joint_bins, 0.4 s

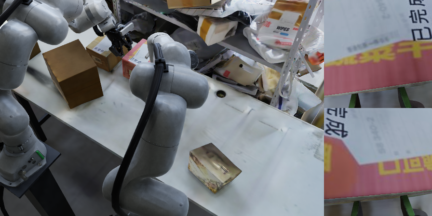R joints 10 35 20 -107 67 161 -134, 637 63 99, 27 62 -74, 94 1 35, 51. L joints -12 34 20 -102 -53 115 127, 634 232 100, -2 -59 -81, -100 -2 4, 51. Camera -303 -552 1260, 51 32 -79, 54 -84 0

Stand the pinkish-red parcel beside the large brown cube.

128 136 132 132 137 138 114 148 130 131 127 126 125 135 137 149
